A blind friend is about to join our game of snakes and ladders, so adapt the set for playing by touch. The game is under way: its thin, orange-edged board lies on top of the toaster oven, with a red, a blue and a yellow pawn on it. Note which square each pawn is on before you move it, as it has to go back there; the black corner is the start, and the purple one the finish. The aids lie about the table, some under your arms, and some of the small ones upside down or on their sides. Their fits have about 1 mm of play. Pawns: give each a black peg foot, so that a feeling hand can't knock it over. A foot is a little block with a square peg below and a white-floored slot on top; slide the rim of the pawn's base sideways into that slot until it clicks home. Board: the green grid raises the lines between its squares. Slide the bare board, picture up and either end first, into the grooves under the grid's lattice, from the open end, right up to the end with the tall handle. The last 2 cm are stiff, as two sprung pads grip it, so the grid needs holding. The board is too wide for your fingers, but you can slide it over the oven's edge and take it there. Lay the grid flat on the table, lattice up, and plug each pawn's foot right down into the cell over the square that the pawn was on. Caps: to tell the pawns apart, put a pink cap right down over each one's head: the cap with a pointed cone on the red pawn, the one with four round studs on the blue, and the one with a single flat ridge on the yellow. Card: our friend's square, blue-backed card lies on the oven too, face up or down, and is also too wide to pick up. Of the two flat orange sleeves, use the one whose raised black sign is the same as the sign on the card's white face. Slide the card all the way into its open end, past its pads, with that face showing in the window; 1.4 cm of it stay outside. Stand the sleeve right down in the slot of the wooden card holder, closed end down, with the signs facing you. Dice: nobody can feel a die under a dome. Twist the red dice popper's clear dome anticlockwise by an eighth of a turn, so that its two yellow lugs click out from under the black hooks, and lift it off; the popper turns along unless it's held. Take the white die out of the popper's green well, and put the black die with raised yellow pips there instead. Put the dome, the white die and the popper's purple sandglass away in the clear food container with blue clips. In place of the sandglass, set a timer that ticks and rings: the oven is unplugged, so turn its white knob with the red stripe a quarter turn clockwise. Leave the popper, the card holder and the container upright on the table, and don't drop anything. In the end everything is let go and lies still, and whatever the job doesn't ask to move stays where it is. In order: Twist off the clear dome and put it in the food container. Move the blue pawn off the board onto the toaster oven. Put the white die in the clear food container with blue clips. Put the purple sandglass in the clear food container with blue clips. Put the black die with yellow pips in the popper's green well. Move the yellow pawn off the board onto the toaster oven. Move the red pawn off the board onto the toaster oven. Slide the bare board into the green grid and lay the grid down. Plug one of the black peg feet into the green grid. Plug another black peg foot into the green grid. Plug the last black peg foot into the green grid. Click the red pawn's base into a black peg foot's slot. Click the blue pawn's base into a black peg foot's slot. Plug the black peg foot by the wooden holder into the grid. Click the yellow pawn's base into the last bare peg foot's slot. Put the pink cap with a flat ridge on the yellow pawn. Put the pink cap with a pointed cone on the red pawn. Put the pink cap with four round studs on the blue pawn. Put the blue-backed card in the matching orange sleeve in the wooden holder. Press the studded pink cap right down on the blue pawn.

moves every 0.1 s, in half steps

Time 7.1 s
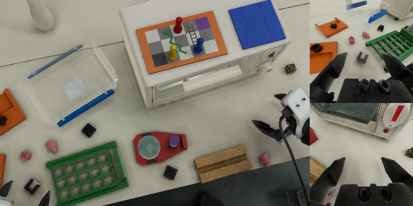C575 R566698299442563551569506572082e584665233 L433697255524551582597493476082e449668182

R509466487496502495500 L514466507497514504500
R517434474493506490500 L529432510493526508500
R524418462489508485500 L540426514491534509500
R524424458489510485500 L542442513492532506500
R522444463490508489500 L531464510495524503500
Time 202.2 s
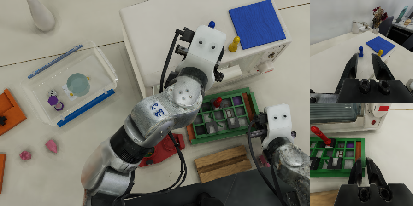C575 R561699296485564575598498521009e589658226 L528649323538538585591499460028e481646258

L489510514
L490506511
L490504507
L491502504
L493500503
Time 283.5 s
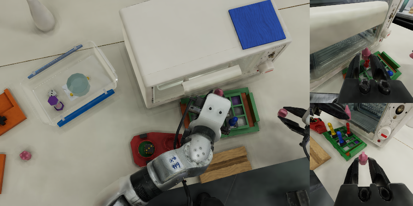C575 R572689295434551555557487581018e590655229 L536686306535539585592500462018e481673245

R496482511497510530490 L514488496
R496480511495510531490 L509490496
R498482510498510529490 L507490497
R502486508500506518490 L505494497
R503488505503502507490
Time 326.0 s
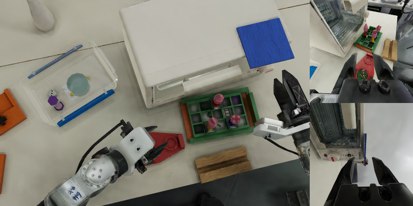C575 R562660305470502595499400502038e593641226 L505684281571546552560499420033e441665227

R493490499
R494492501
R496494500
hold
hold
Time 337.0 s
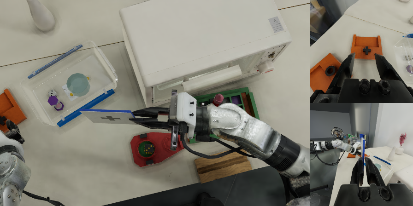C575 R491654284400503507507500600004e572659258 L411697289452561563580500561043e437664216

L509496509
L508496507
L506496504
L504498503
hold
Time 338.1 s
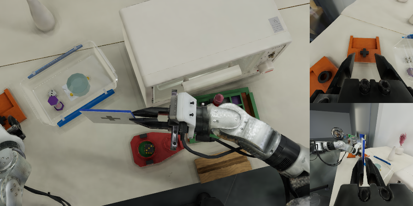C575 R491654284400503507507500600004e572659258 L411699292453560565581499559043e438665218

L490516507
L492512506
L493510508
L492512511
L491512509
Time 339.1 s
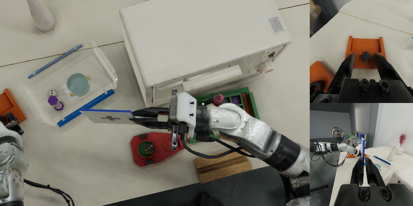C575 R491654284400503507507500600004e572659258 L408703295453561564581499559036e440665222

L500500500500502500460
L500500500500500500470
L499500498500500500477
L499500498500500500477
L500500500500500500477
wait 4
R495488504491492491496 L500484500
R489476510483486484496 L500466500
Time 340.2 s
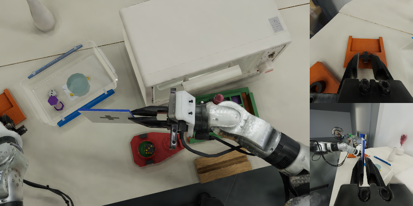C575 R490652285400505504504500600004e571658259 L408702294453561564581501559024e439664222

R486472513474482477496 L497448504506508504490
R486480513468482475496 L495436509513518509490
R487482515467482476496 L501438506520526515490
R486482513467482476496 L512446501523530520490
R487482515467482476496 L521450497525532524490
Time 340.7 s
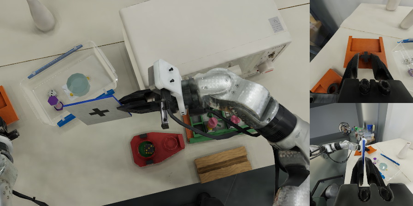C575 R486644288403520487491518598004e563646268 L408693293458551575589504546024e436661216

R487484515467482476496 L523446498525534526490
R494494512476490482496 L525444497528534527490
R502504510487498491496 L526444494528534527490
R507508506494502496496 L526444494526532527490
R504502503 L527442492526532527490
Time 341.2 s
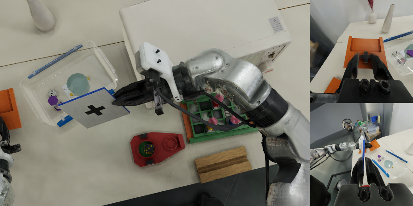C575 R484643289406527478487530594004e556640271 L414685291472532590596515524024e435659206

L527446492526532527490
L528448489525532530490
L527448487525532530490
L528450485523532531490
L528450485523532531490
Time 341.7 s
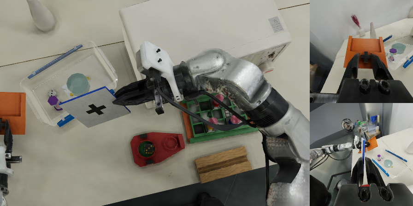C575 R485643290406527479488531594004e557640271 L420677288492514599595532504024e435658200

L527454483523532529490
L528456480521532530490
L527460478521530530490
L529462477521530530490
L529462477520530528490
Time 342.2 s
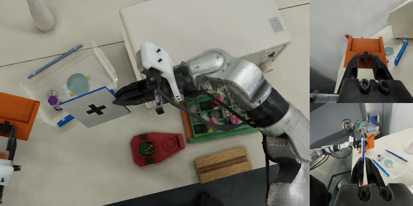C575 R485643290406527479488531594004e557640271 L428669285515500599584552487024e436658198

L529464477518530529490
L529464477518528529490
L532462478520528528490
L532464478520530528490
L533464480518530529490
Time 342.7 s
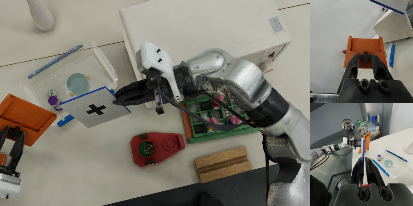C575 R485643290406527479488531594004e557640271 L436662281539494592566571476024e435658200

L533468480517528527490
L534472482515526526490
L528474485515524522490
L523478487511520519490
L512488492507510510490
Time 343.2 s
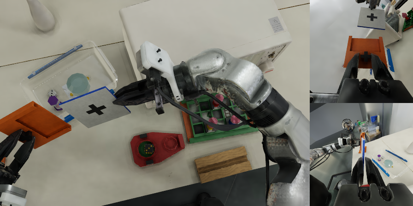C575 R485643290406527479488531594004e557640271 L444656278558495581547584472024e435658203

L507494497505508506490e502510508
L509496500507506506490
L510494502509508505490
L510496502506508508490
L511496504507508506490
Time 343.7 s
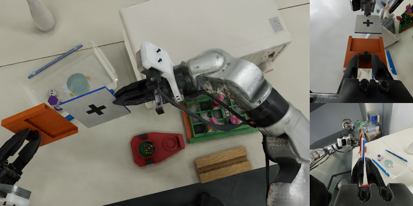C575 R485643290406527479488531594004e557640271 L447655278564495576539588473024e435659206

L510500502504506505490
L504502500
hold
L496498500
L496498500
L496498500
L496496500
L496496500
L496496502
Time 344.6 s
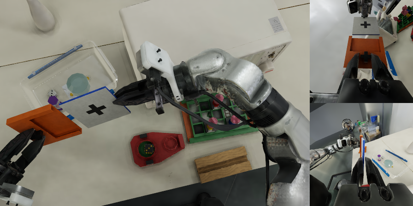C575 R485643290406527479488531594004e557640271 L449656278566495575537589473024e435660207

L496496502
hold
hold
hold
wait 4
R495498498501502502496
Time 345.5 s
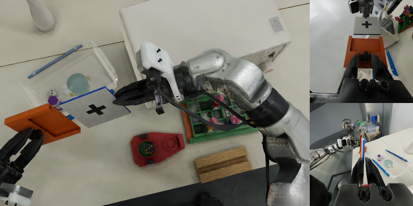C575 R485643290406527479488531594004e557640271 L448655278566494575538589474024e435660207

R490496494
R485492492504502505496
R484494490
R483500492
R487500495
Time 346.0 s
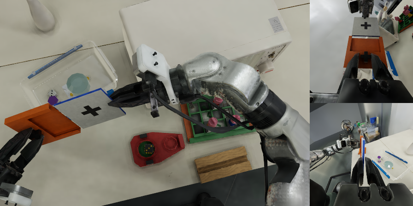C575 R482643289405526481489530595004e556641271 L448656278566494575538589474024e435660207

R491498495
R496498497
R496498497
R496498497
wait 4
R497500499
R497502499498498501496
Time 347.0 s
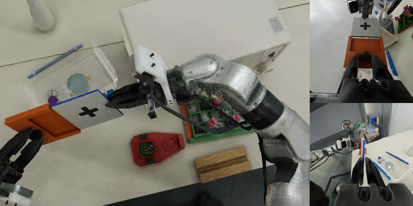C575 R481643288405525480488530595004e555641271 L448656278566494575538589474024e435660207

R496502500
R496502500
R496504502
R496504500
R494504501
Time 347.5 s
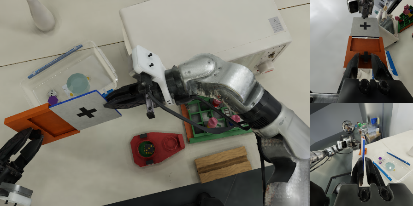C575 R481643288405524480487530594004e555641271 L448656279565495576538589473024e435660207

R493504499
R488506497 L504498498
R482506495 L504498498
R482508495 L505496497
R500500500 L505496497
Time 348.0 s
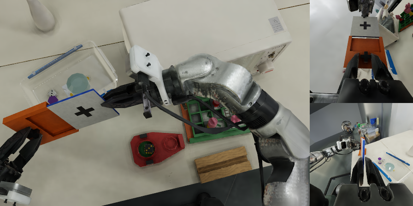C575 R480643289405524481489530595004e554642271 L447657279564495577539588473024e435660207

R500500500500500500496 L509494496504504503490
L509494496504506503490
R497502499 L507496497
R496502497 L507496497
R496504497 L507496497
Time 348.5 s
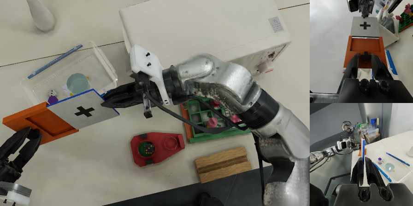C575 R480643289405524480488530595004e554642271 L447656279564495576539588473024e435660207

R496504497 L507498497
R504502500 L507498497
R509500500 L507498497
R514498502 L507498497
R510500502
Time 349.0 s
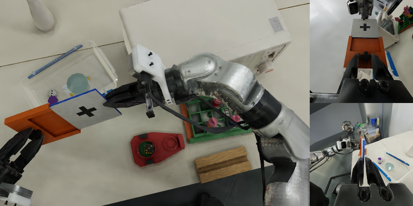C575 R481642289405524480488530595004e555641271 L448655278566494575538589474024e435660207

R510504502
R509508500499500503496 L496504502
R504508500 L496502502
R495506498 L496500502
R496504500 L495500503
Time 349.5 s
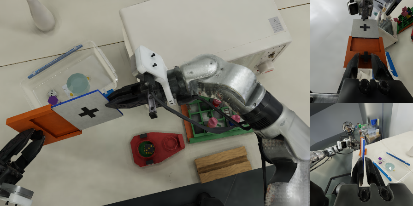C575 R481643288405523480487530594004e556642271 L449655278567495574537589473024e435660208

R496504502 L496502502
R501504502 L496502502
R501504502 L498500501
R501504502
R501504502
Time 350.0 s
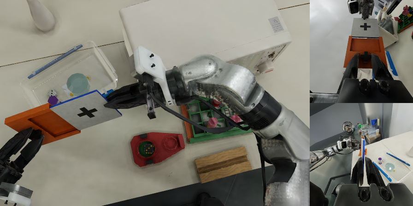C575 R481643288405523480487530595004e555642271 L448656279566495575537589473024e435660207

R501504502
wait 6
R502500499
R503500501
R504498500
R505498502497500499496
R506498504
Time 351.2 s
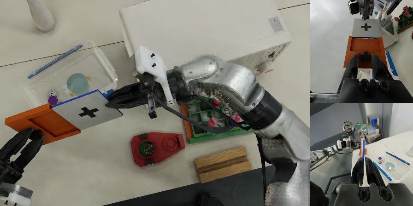C575 R482644289405523480487531594004e555643271 L448655278566495575537589473024e435660207

R506496504
R503494501
R500496500500498500496
R497496499
R497498499
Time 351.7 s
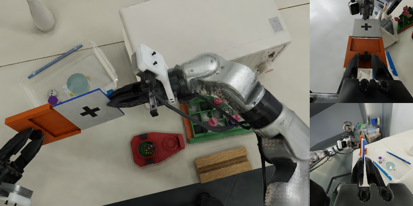C575 R482644289405523479487532594004e555642271 L448655278566495575537589473024e435660207

R495498498
R495496498
R490498498
R486500498
R485500496
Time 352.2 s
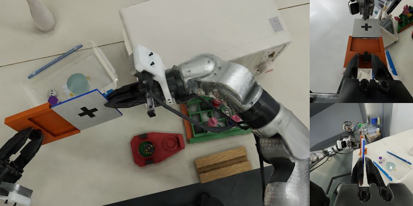C575 R481644289405523479487532594004e555643271 L448656279566496575538589473024e435660207

R482500495
R481500492 L504496498
R481500493 L505496497
R500500500500500500496 L507494497
R500500500 L507492497506502499490
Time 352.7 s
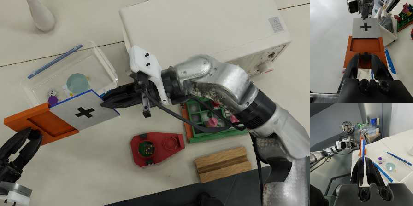C575 R479645289405523480488532594004e553643271 L447657279565497576537588472024e435660207

L507490497506502499490
R496502497 L505492497
R496502497 L504492498
R496500497 L504492498
R496500497 L504494498
R504498500 L504492498
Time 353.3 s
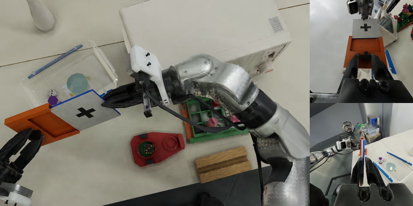C575 R480644289405523479487532594004e554643271 L448657278565497576537589472024e435660207

R512496501 L504494498
R517494503 L502494499
R517492503501502506496
R520488504502504513496 L496498502
R511490504502506513496 L496502502
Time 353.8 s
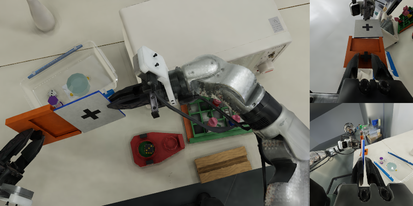C575 R482644289404520479486532594004e556644271 L449655278566494575537589475024e435660207

R499490503503504507496 L496504502
R494490496 L496508502
R495492498 L496508502
R497492499 L498506501
R500492500 L498504501
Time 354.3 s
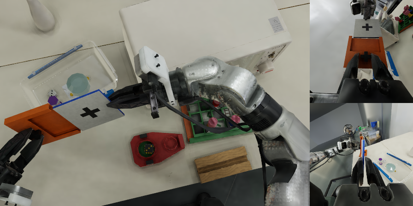C575 R482644289404518480487532594004e556645271 L448655278566494575537589474024e435660207

R501492502
R501492502
R501492502
R501494502
hold
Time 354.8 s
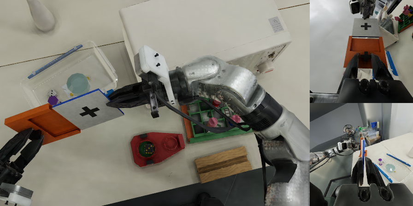C575 R482643289404518480487531594004e556644271 L448656278566495575537589474024e435660207

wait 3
R499500498
R498498496501502502496
R498498496
R497498495498504501496
R496502497
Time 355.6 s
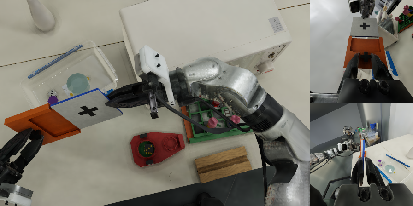C575 R482642289403517482488530595004e557645271 L448656278566495575537589474024e435660207

R496502495
R496506497
R496506495
R493506494
R493506494
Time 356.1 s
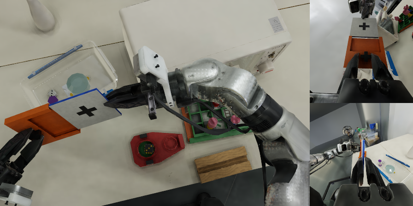C575 R481642289403517483489530595004e556645271 L448656278566495575537589474024e435660207

R488508494
R486510493
R486510493
R485510492 L504500498
R481514489 L505500497
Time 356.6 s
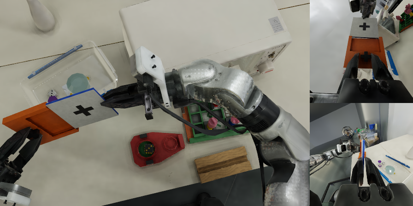C575 R479642289403517484490530595004e556645271 L447656279564494576539588474024e435660207

R482514491 L505500497
R500500500500500500496 L507500497
R500500500 L509500496502506504490
R498500496 L509500496502506504490
R494500496 L507500497
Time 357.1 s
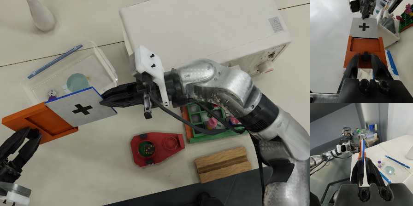C575 R479642289403516484490530595004e555645271 L447655279565494576539588474024e435660207

R494502496 L507502497
R494502496 L507500497
R504500498 L507502497
R511498499 L507502497
R513496500 L505502497
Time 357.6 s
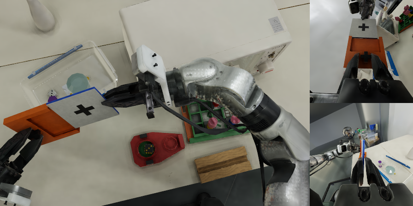C575 R480641289403516483489531594004e556645271 L448655278566494575537589474024e435660207

R512502501499498498496
R513508500496494495496 L497502504
R513512498493492494496 L495500504
R504514498495496494496 L495500504
R492516497497498495496 L496500502
